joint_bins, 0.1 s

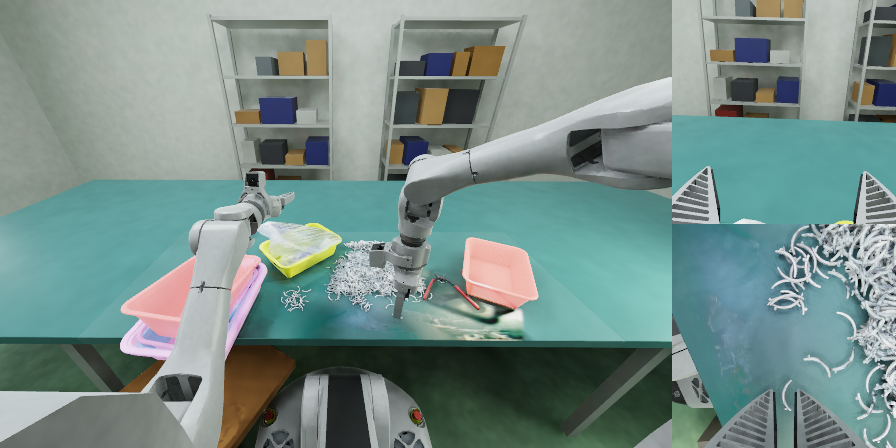R joints 16 -31 -121 -92 75 -62 22, 240 -150 27, 0 0 -100, 93 -37 -1, 16. L joints 70 -1 0 -112 1 49 0, 518 232 259, 98 1 -22, 1 -100 0, 118. Base. Camera -237 26 586, 87 0 -50, 0 -100 0

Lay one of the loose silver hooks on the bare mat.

130 130 124 129 131 131 126 37 128 128 128 128 128 128 128 251 128 128 128
